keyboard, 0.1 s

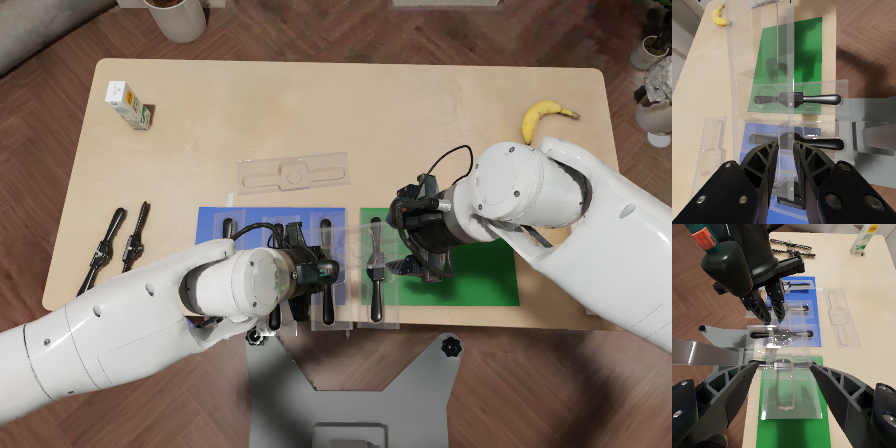R 80 626 164, -47 88 1, 1 0 100, 63. L -34 714 143, 40 88 24, 8 23 -97, 15. Camera 854, -1 96 29, 100 1 0

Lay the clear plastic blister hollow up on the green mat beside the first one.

L> d1 s1 x3
